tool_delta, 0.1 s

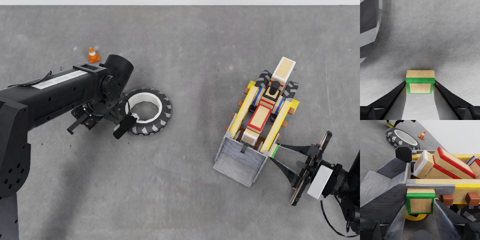R 223 643 301, -77 23 60, 43 -52 74, 31. L -222 696 438, -39 87 31, -62 0 -78, 30. Camera 716, 1 86 51, 100 -1 0

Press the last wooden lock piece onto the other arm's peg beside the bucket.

R500500500500500500469 L497500494500500500470
